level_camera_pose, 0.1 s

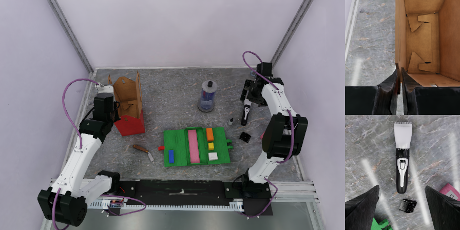R 367 842 550, 16 89 42, 94 -1 -34, 74. L -304 757 454, -21 58 78, 98 12 17, 2. Camera 970, -3 87 50, 100 4 0
R592710387516589542594499466074 L424689363479558578598512517002

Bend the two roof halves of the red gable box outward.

R592711387516589542594499466075 L422688363484559579598502518000
